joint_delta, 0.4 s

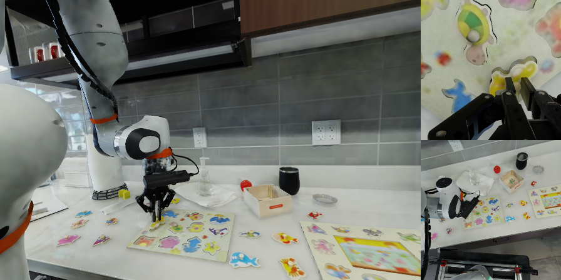R joints 25 9 -7 -152 20 160 -62, 392 127 36, -4 9 -100, -88 47 8, 11. Camera -8 -313 352, 88 46 -11, 46 -89 -7

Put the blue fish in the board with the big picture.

R498512501504503502491515
